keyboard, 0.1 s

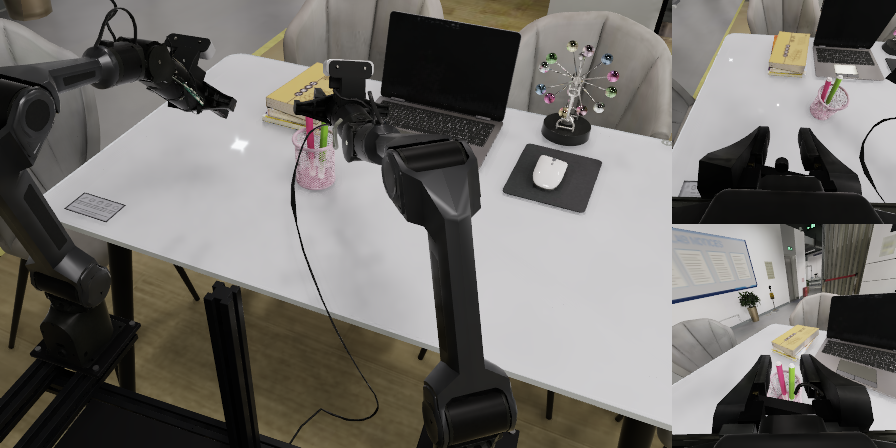R -9 579 1073, -24 16 96, 96 16 21, 33. L -223 590 1050, 29 72 63, 91 0 -41, 33. Camera 789, 0 63 78, 100 0 0

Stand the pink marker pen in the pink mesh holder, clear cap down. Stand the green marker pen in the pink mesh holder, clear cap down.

-
